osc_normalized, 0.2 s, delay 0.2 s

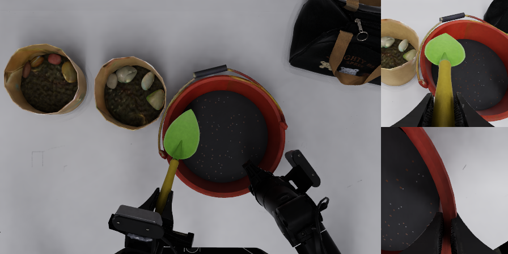R 316 -128 164, 17 14 -98, -76 -62 -22, 7. L 298 64 292, 70 -24 -68, -21 -97 13, 18. Camera 412 17 1106, 2 0 -100, 1 -100 0

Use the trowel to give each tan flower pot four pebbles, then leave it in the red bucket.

[0.000, 0.000, 0.000, 0.000, 0.000, 0.000, 1.00, -0.017, -0.087, -0.119, 0.008, -0.012, -0.087, 1.00]
